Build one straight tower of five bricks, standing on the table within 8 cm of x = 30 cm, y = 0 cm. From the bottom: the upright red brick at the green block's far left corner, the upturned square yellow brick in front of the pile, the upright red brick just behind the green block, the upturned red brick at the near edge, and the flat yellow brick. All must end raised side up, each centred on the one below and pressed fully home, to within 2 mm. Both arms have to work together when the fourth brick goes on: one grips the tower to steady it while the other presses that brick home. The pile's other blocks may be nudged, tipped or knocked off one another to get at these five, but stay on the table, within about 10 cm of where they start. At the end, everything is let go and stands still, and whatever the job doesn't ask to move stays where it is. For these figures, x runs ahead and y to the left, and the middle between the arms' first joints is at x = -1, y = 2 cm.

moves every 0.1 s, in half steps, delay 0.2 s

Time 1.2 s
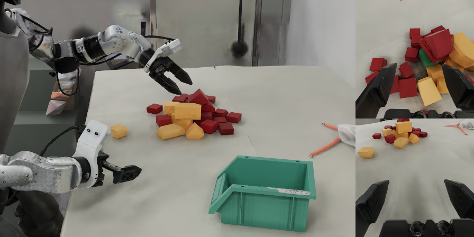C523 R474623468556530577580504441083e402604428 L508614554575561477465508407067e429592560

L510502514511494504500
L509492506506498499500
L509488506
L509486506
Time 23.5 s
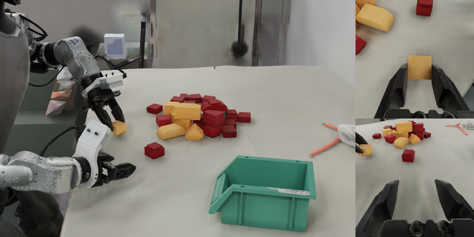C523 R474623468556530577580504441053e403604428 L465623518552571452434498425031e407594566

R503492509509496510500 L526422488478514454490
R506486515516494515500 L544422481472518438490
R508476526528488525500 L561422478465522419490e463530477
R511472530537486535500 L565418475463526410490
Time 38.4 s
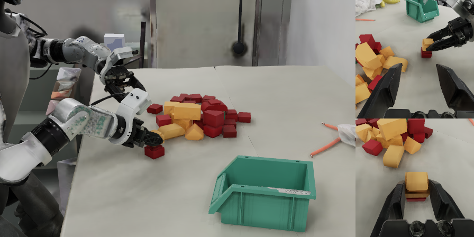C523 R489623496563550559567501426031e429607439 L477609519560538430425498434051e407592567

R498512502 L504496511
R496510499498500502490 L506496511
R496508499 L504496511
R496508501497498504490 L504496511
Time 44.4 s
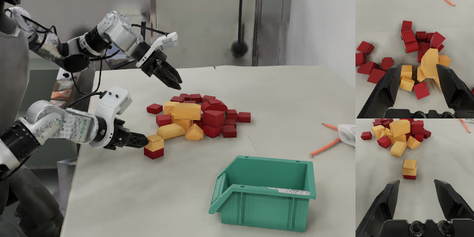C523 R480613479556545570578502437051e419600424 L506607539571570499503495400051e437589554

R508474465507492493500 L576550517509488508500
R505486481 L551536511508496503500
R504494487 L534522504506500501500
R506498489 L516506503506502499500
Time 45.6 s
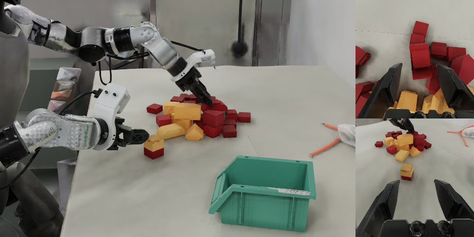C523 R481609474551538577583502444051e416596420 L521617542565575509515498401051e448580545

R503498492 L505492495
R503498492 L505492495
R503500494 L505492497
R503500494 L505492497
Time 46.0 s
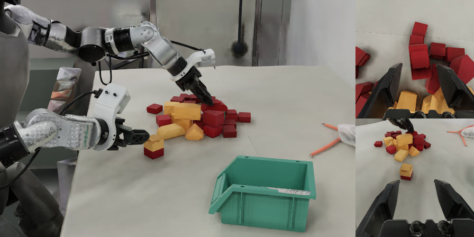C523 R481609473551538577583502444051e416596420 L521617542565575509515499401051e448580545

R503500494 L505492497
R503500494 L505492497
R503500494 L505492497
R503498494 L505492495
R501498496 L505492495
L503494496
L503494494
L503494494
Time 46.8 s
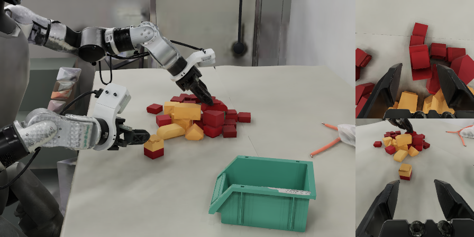C523 R481608473552538577582502443051e416596420 L521617542566575510514500401051e448580545

L503498496
L503498496
L502498498
L501498496
hold
L500496498
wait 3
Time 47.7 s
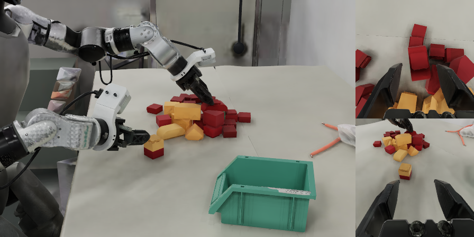C523 R481608473552538576582502443051e416596419 L521616542566574509513500401051e449580545

hold
L502500498500500500496
L504502499
L506512499
L510520500500498498500
L514528502
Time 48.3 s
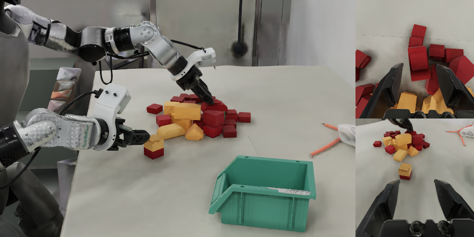C523 R481608473552538576582502443051e416596419 L522617542566574509514500401048e449580544

L516532503
L515532507502498498500
L513530506
L509520508
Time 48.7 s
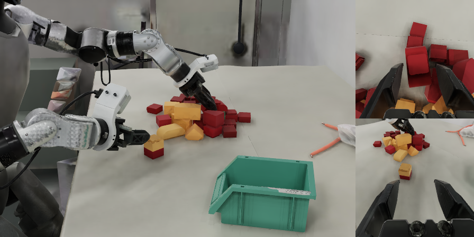C523 R481608473552538576582502443051e416596419 L524622541567574509515499401048e450580541

L505514507
L503506505
L500504502
L500504502
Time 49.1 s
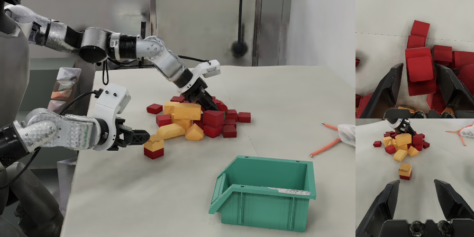C523 R481608473552538576582502443051e416596419 L525624542567573510515499401048e451579539

hold
L498504502
hold
hold
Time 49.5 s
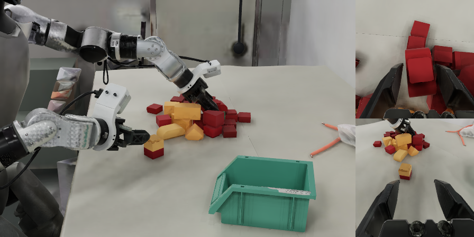C523 R481608473552538576582502443051e416596419 L526624542568573510516499401048e451579538

L498504502
L497504504
L497504504
L498504502
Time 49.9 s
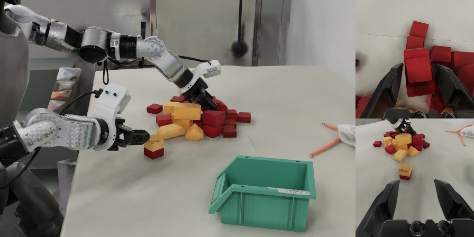C523 R481608473552538576582502443051e416596419 L526624542568573510515499401048e451579538

L500504502
L499504504
L497504504
hold
hold
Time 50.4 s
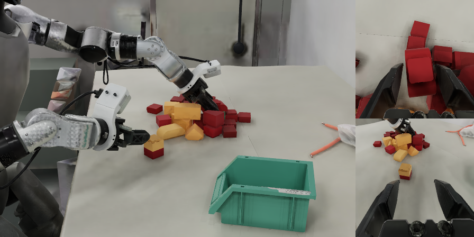C523 R481608473552538576582502443051e416596419 L526624542568573510515499401048e451579538

hold
L500504502
L500504502
L497506504502498500460
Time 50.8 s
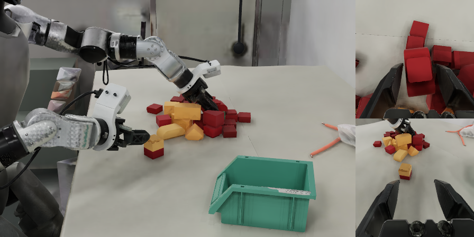C523 R481608473552538576582502443051e416596419 L526624542568573510515500401048e451579539

L496508499502500500460
L496508497500500500466
L496508499500500502470
L496508501499500504470
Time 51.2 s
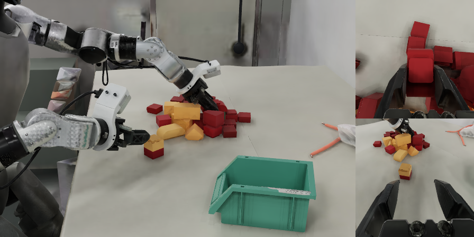C523 R481608473552538576582502443051e416596419 L526624542568572511515501401031e451579539

L495508505499500504470
L493508515500498502490
L494508525
L491506541500496502490
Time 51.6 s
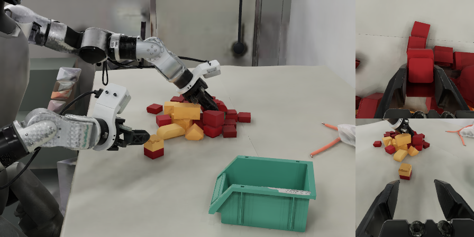C523 R481608473552538576582502443051e416596419 L526624543568572511516500401031e451579540

L490506549500494502490
L488506559502494502490
L490506557502494502490
L492506549
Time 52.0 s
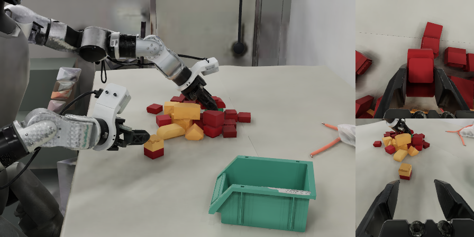C523 R481608473552538576582502443051e416596419 L524624551568572512518499402031e450578542

L492506545504496503490
L492506533
L494506523
L496504510
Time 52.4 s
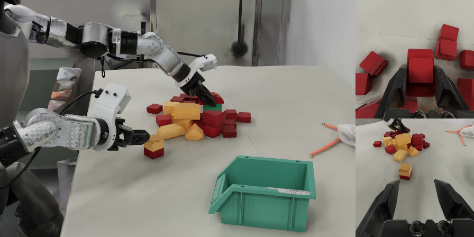C523 R481608473552538576582502443051e416596419 L524624557568572514520499402031e451576542

L495506507
L495506503e497504504
L498504500
L498504500
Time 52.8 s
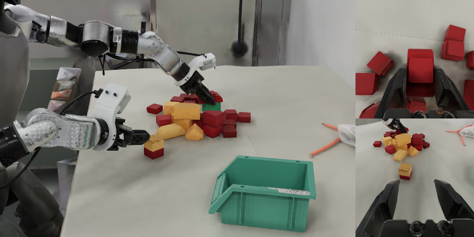C523 R481608473552538576582502443051e416596419 L524624559568572514521499402031e451576542

L498506498
L496506499
L496506497e497506506
L496504497
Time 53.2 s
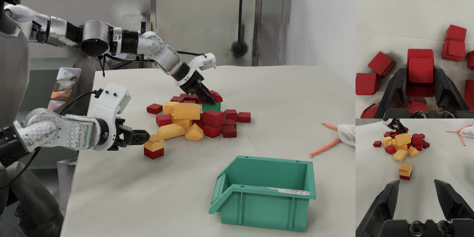C523 R481608473552538576582502443051e416596419 L524624559568572514521500402031e451576542

L496504499
L496504497
L498504502
L498504502
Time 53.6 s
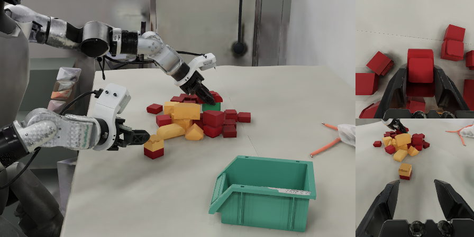C523 R481608473552538576582502443051e416596419 L524624558568572514520500402031e451576542

L498506502
L498506500
L498506500
L496506497
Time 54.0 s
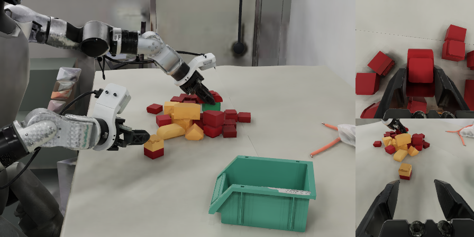C523 R481608473552538576582502443051e416596419 L524624559568572514521499402031e451576542

L496506497
L496504497
L496504497
L496506499
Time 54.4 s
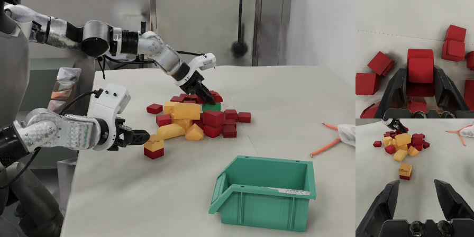C523 R481608473552538576582502443051e416596419 L524624558568572514520500402031e451576542

L498506500
L498506500
L496506501
L496506499
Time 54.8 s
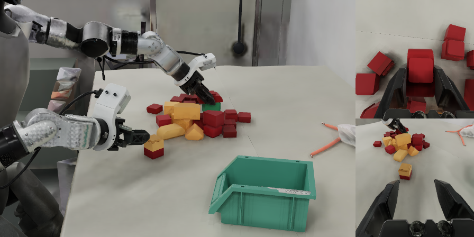C523 R481608473552538576582502443051e416596419 L524624559568572514521500402031e451576542

L496504497
L496504499
L496506499
L498506500
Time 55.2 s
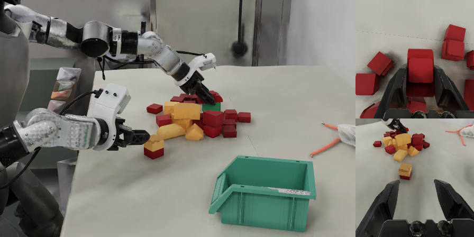C523 R481608473552538576582502443051e416596419 L524624558568572514520500402031e451576542

L498506500
L498506502500498502514
L496506499500500502511
L496506499502500502509
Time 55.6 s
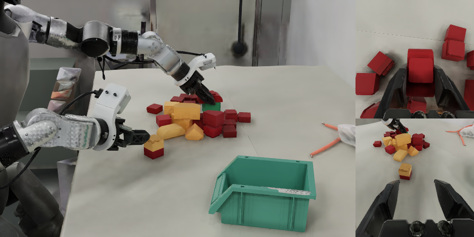C523 R481608473552538576582502443051e416596419 L524624559568572514521499402032e451576542

hold
hold
hold
L498492500
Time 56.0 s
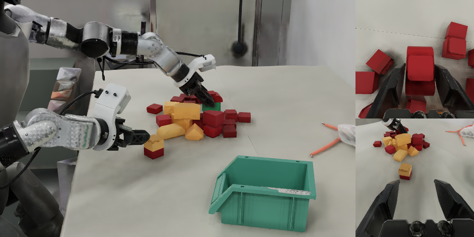C523 R481608473552538576582502443051e416596419 L523625558567573514521500402041e450577542

L496484499
L493462493499504496500
L490442488499504494500
L495442479500508490500
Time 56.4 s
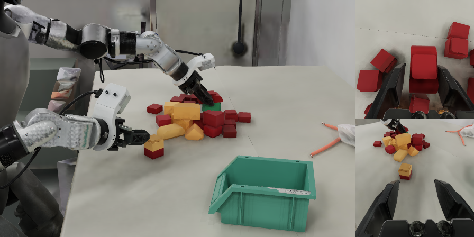C523 R481608473552538576582502443051e416596419 L522623559567573516521501402041e449579545

L508446463498512486500
L525470451499514480500
L538486446500516474500
L544496443501516470500
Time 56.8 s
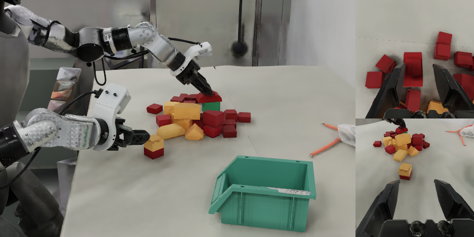C523 R481608473552538576582502443051e416596419 L523615555573568512516501401041e446582548

L546500447503516470500
L534512467504510476500
L523524482503506482500
L515526496502502486500
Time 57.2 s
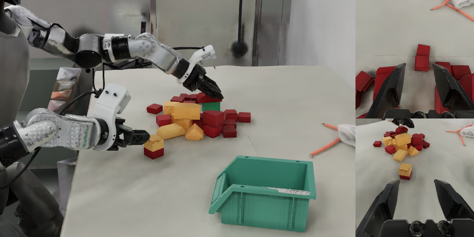C523 R481608473552538576582502443051e416596419 L530615545583555505507499400041e446585545

L510530500502502490500
L506526501503502494500
L504518501
L504504499
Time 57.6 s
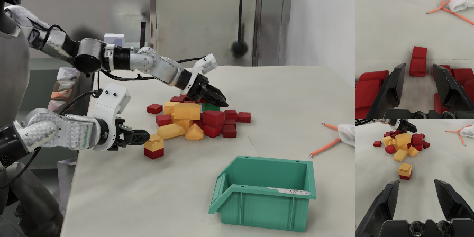C523 R481608473552538576582502443051e416596419 L531621545587550504506499400041e447587542

L505498495
L503496494
L503496494
L503494494
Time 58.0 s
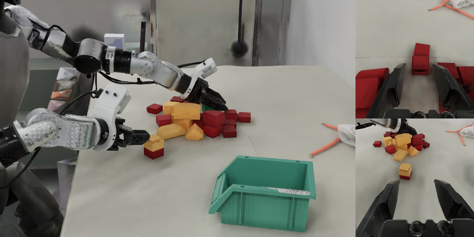C523 R481608473552538576582502443051e416596419 L531622545587550505506500400041e447587541

L503496494
L503496494
L503496494
L503496496
L503496494
L503496496
L503496496
L503496496
L503496496
L503498496
L503498496
L503498496
L501496496
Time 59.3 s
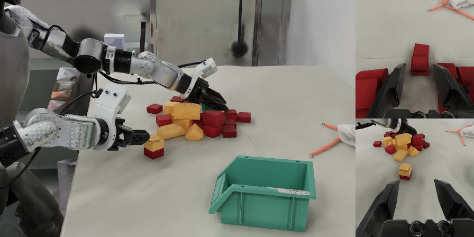C523 R481608473552538576582502443051e416596419 L532622545587550505506500400041e447587541

L501496496
L501496494
hold
hold
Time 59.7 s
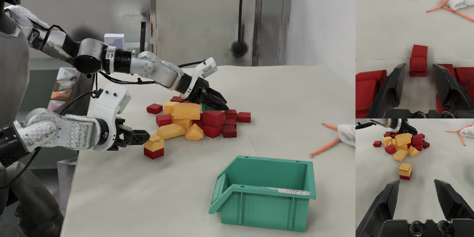C523 R481608473552538576582502443051e416596419 L532621544587549504505500400041e447587541

L500502500
L500504500
L500510500500498498500
L500514500
L500518498
L500524502
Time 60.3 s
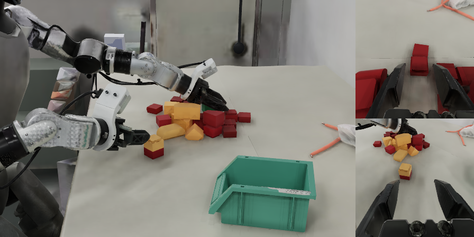C523 R481608473552538576582502443051e416596419 L532622545587548505506500400041e448586539

L500522498
L500520500500498498500
L497516504
L500508502
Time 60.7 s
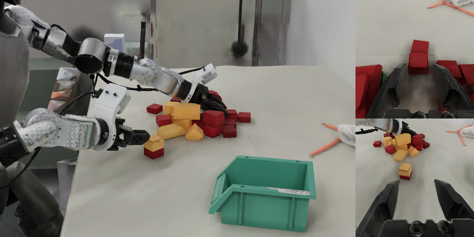C523 R481608473552538576582502443051e416596419 L532626545588548506507499400041e449585537

hold
L505498495
L505498495
L505500497
